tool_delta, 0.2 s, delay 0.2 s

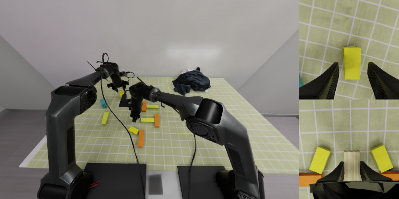R -87 456 282, -18 98 1, 3 0 100, 29. L -223 431 504, -5 97 25, 98 -1 22, 44. Camera 504, 1 73 68, 100 -1 0

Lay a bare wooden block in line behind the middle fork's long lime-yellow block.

R498501514500500500471 L498501513500500500501
